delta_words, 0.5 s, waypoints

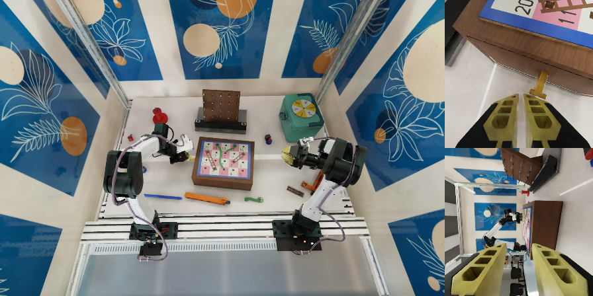R 265 822 442, -94 8 34, 8 100 0, 36. L -180 916 481, 58 80 16, 26 0 -97, 5. Camera 973, -1 87 50, 100 1 0

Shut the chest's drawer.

R left 1 up 4 near 2 tipnear 2 tipleft 1 open 1 L right 15 up 15 near 5 cw 1 tipright 2 close 1
